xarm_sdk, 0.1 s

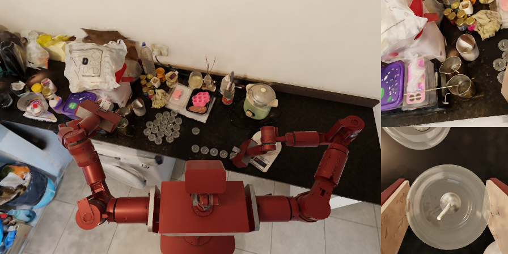R 312 -198 22, 22 36 -91, 86 -51 0, 41. L 387 377 400, 78 1 -63, -33 -85 -41, 74. Camera -110 32 1137, 48 1 -88, -1 -100 -1
right.set_servo_cartesian([311.9, -197.8, 21.9, 179.7, -25.1, 59.4])
right.set_gripper_position(470)
left.set_servo_cartesian([386.9, 377.3, 400.4, -146.8, -41.2, -44.3])
left.set_gripper_position(849)

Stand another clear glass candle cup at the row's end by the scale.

right.set_servo_cartesian([311.1, -197.6, 21.0, 179.7, -25.1, 59.4])
right.set_gripper_position(354)
left.set_servo_cartesian([387.0, 377.3, 400.2, -146.8, -41.3, -44.3])
